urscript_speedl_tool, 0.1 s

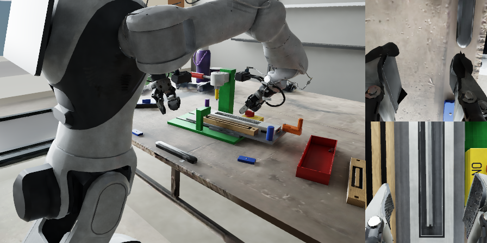R 256 345 1039, -50 76 41, 63 0 77, 72. L -49 316 951, 32 91 -28, -69 2 -73, 45. Camera 445, 0 36 93, 100 0 0

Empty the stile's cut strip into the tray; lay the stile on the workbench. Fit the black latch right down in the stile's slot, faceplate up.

speedl(in_tool([0.008, 0.000, 0.001, -0.02, 0.04, 0.01]), a=5) # right
rq_move(103) # right
speedl(in_tool([0.035, 0.164, 0.195, 0.00, 0.00, 0.00]), a=5) # left
rq_move(159) # left
